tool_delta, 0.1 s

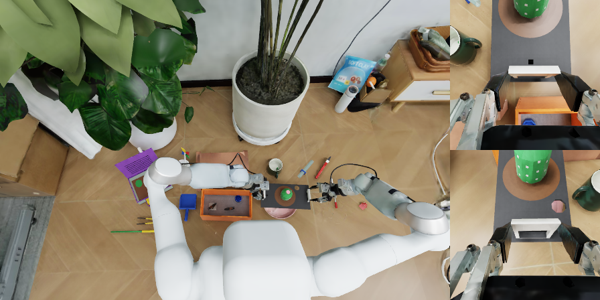R 422 1294 327, -63 78 4, 6 0 100, 56. L 179 1295 339, 50 86 -3, -6 0 -100, 56. Camera 1506, -2 91 41, 100 2 0

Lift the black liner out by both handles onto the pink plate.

R476500526500500501459 L484499529500500501459
